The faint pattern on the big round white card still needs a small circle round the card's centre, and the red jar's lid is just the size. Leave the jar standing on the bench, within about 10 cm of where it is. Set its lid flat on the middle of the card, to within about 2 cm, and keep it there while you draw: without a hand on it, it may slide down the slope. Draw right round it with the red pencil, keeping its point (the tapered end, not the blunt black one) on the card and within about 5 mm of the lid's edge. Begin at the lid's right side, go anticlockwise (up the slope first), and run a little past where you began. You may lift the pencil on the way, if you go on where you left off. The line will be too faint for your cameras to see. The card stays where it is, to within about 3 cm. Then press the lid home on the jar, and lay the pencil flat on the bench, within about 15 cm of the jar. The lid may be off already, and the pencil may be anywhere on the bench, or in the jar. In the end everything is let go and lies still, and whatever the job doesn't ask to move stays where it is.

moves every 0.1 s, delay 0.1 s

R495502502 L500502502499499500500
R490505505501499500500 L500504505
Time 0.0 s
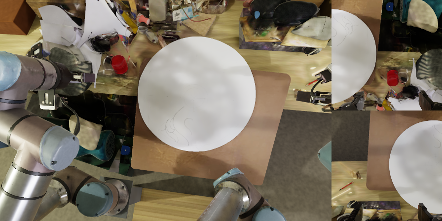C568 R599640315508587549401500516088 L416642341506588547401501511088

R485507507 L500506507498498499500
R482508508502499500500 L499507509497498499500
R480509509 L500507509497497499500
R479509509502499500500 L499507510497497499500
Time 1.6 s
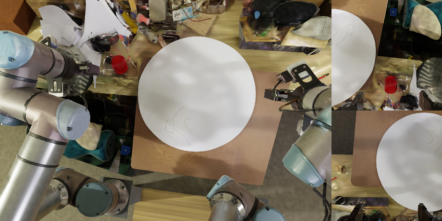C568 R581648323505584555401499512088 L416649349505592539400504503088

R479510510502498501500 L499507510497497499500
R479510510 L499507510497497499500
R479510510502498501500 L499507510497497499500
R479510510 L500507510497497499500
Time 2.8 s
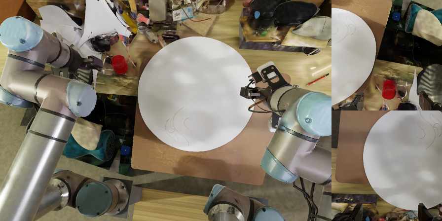C568 R566655330503581559400498508088 L416655355505595531400506496088

R479510510502498500500 L500508510497497499500
R479510509 L500507510497497499500
R479510509502499500500 L499507510497497499500
R479510509502499500500 L499507510497497499500
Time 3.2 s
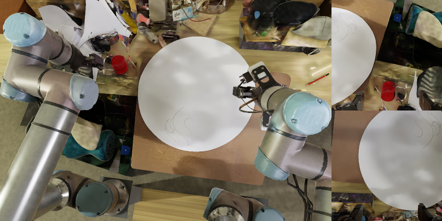C568 R561657333502580560400497506088 L416657358505596528400507493088

R479510510502499500500 L499507510497497499500
R479510510502498500500 L499508510496497499500
R479510510502498500500 L500508510496497499500
R479510510503498501500 L500508510496497499500
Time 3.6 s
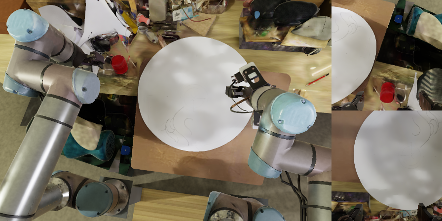C568 R556659335501579562400497505088 L416659360505596526401507491088

R479510510503498501500 L500508510497497499500
R479509509 L499507510497498499500
R479509509 L499507510497498499500
R479509509502499500500 L499507510497498499500
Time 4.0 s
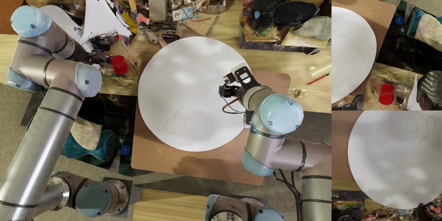C568 R551661338499577564400497503088 L416661362505597523401508488088

R479510509 L499507510497497499500
R479510510502499500500 L500508510496497499500
R479510510 L500508510496497499500
R478510510502498500500 L500508510496497499500
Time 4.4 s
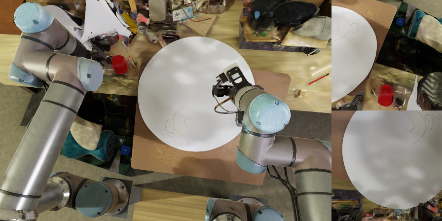C568 R546664340499576565400497502088 L415663365505598521401508486088

R478510510 L499508510497497499500
R479509509502498500500 L499508510497497499500
R479509509 L499508510497497499500
R479509509503498500500 L499507510497497498500
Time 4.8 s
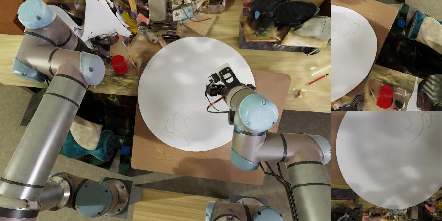C568 R541666342498575566400497501088 L415665367505598518402508484088

R479510509503499500500 L500507510496497498500
R479510510503499500500 L500507510496497498500
R479510510 L500508510496497499500
R479510510502498500500 L499508510497497499500
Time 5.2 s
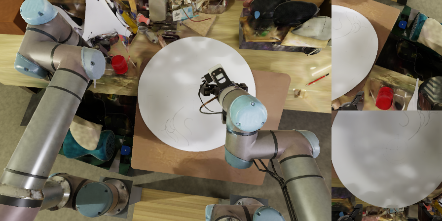C568 R536668345497574567400497500088 L415666369506599515402509481088

R479510509 L499508510497497499500
R479509509502498500500 L499508510497498499500
R479509509 L499508510497498499500
R479509510502499501500 L500508510496498499500
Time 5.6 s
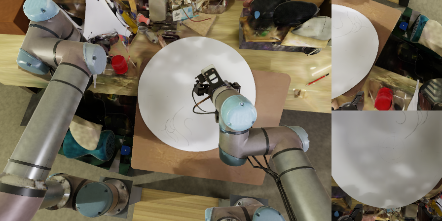C568 R531671347496573568400497498088 L415668371507599513403509479088

R479509510502499501500 L500508510496497499500
R479509510503499501500 L500508510496497499500
R479508510503498500500 L499507510497497499500
R478508510503498500500 L499507510497497499500
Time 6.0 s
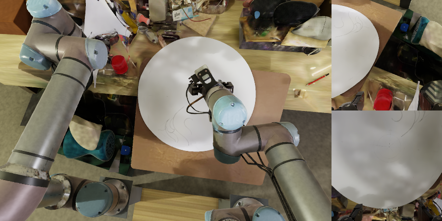C568 R526673349495572569400496497088 L415670374507599510403509477088

R478509510502498500500 L499507510497497499500
R479509510 L499508510497497499500
R479508510502499500500 L500508510496497499500
R479508510502499500500 L500508510496497499500
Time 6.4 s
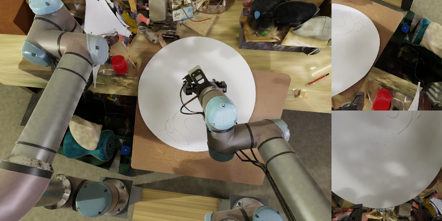C568 R521675352494571571400496495088 L415672376508599507404509474088

R479508510503499500500 L500508510496497499500
R479508510503498500500 L499508510497497499500
R479508510503498500500 L499508510497497499500
R479508510503498500500 L499508510497497499500
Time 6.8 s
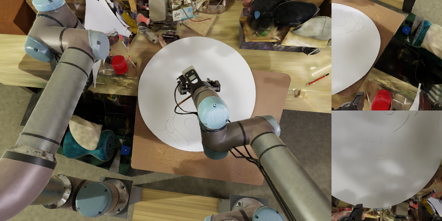C568 R516677354493569572400496494088 L415674378508600504405509472088

R478509510 L499508510497497499500
R479508510 L500508510496497499500
R479509510502499501500 L500508510496497499500
R479508510 L500508510496497499500
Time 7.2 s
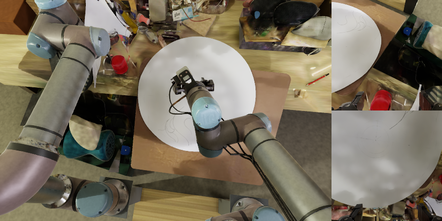C568 R511680356492568573400497493088 L415676380509600502405509469088

R479508511502498501500 L499508510497498499500
R478508511503498500500 L499508510497498499500
R478509511503498500500 L499508511497498499500
R478509510503498500500 L499508511497497499500
